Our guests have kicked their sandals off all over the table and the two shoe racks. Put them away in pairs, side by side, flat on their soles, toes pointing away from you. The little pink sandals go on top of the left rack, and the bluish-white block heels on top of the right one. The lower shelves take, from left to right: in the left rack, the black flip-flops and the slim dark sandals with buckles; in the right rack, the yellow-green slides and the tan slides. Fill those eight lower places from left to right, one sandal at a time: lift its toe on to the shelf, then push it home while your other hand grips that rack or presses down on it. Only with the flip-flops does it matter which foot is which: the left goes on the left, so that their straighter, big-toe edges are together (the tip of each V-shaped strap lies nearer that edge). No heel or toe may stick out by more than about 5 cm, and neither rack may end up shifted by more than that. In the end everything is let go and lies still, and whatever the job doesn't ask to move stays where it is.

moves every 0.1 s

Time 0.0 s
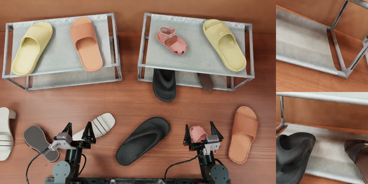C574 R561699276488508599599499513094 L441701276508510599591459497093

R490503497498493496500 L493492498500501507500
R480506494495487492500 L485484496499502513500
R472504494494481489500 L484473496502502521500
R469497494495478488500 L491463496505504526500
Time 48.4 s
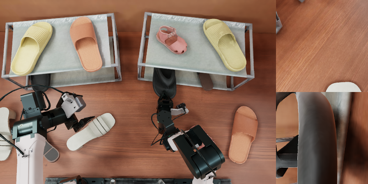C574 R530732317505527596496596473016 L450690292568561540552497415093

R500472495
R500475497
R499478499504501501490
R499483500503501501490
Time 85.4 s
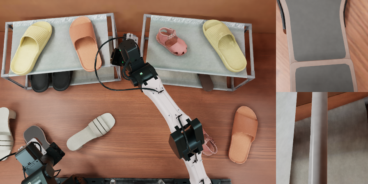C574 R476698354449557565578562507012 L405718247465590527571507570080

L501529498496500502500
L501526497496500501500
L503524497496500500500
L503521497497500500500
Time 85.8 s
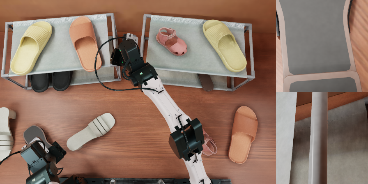C574 R476698354449557565578562507012 L404723247462589526571510570080

L503520497497500500500
L504518497497500500500
L504517497497501499500
L505515497497500498500
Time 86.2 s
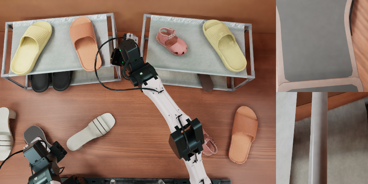C574 R476698354449557565578562507012 L404725248461588526571511569080

L505513496497500498500
L505512496497500498500
L505511497
L505511497
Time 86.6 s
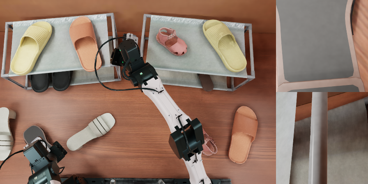C574 R476698354449557565578562507012 L404726248461589525571512569080

L505511497
L504509497499500499460
L502505498499500499460
L501502500500500500475
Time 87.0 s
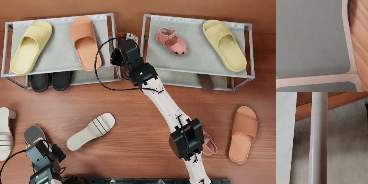C574 R476698354449557565578562507012 L405728247462589524572512569053

L501501500500500500480
L501501499500500500481
L501501499500500499481
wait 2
L500496501
L499491502
L498484504
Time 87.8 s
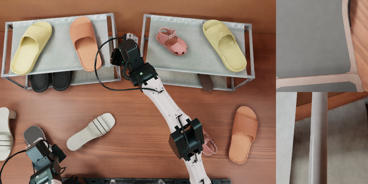C574 R476698354449557565578562507012 L405728247462590523572513569053

L496476506
L493468509
L489461513504500502490
L488466514505500504490
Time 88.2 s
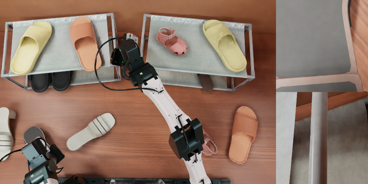C574 R476698354449557565578562507012 L405722247465592520572512568052

L489475511505500504490
L492483506503500503490
L493485506503500503490
L492484507504500503490
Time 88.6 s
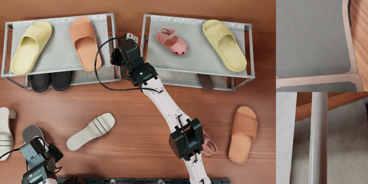C574 R476698354449557565578562507012 L405721248465591521572512568052

L492484507504500504490
L493487505503500503490
L496493503
L498496501
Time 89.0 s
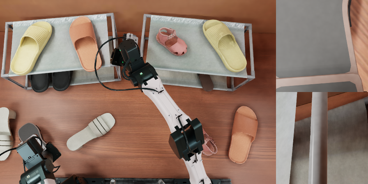C574 R476698354449557565578562507012 L403718249463590523572512568052

L499498501
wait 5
L501495503502495494490
L502491507504491487490
L504487513507487482490
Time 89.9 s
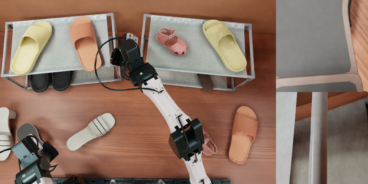C574 R476698354449557565578562507012 L403715250467592522569508572052

L508488516509486479490
L511488519510485477490
L511486521511485477490
L512485523511485476490
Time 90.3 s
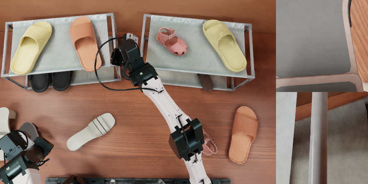C574 R476698354449557565578562507012 L403710254484596523558490581052

L513485524510485475490
L513484526510485475490
L513483527510484475490
L513482527510484475490
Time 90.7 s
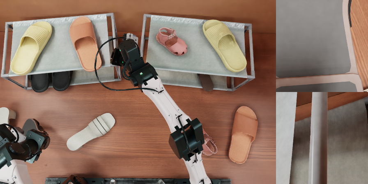C574 R476698354449557565578562507012 L405704261502596529541473587052

L513482527510484474490
L513482528509484474490
L514481528508484473490
L514481528508484473490
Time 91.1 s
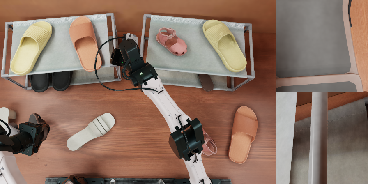C574 R476698354449557565578562507012 L407698268518592536520461590052

L514481528508484472490
L514481527507484471490
L514481527507484471490
L513482527507485471490
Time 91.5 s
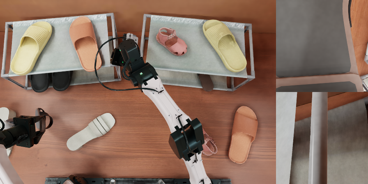C574 R476698354449557565578562507012 L408694276532584544497455589052

L514482527507485470490
L513483526506485469490
L513483525505486468490
L512484525505486468490
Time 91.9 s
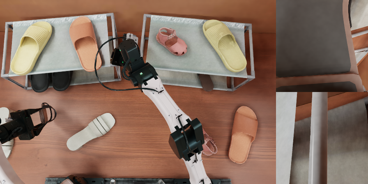C574 R476698354449557565578562507012 L410690283544574551474456586052

L511484526505486468490
L510485526505487467490
L509486526504487467490
L508489526504488466490
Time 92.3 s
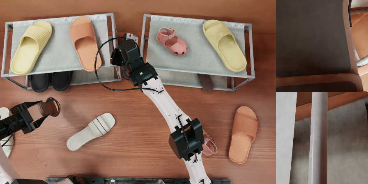C574 R476698354449557565578562507012 L411689290554560559453463580052

L508490525503488466490
L508493524502489464490
L509497522501490463490
L510504520500492461490
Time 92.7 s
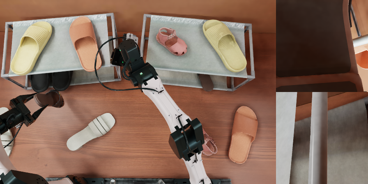C574 R476698354449557565578562507012 L409688298558546567437473573052

L510509518499493459490
L510513514499495463490
L511513508499496467490
L513508503498498473490
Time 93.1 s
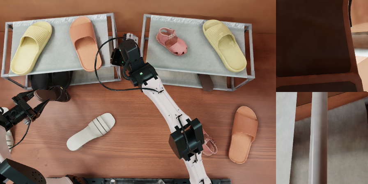C574 R476698354449557565578562507012 L407694303561532572427487567052

L515507499498500478490
L514508497499502482490
L514510497500502485490
L514510497500502487490
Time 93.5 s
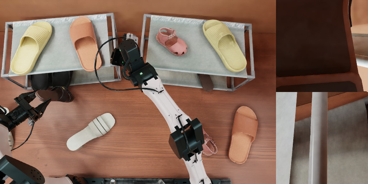C574 R476698354449557565578562507012 L407697304562529573426493567052

L514508497501502488490
L513508497500502488490
L514510496500503488490
L514508496500503488490
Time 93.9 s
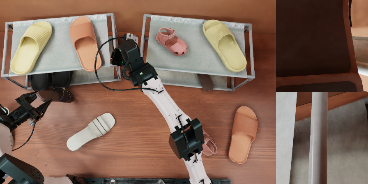C574 R476698354449557565578562507012 L407699304562529572425494566052

L514505496501502488490
L514502496501502489490
L514501496501502489490
L513500496501502489490
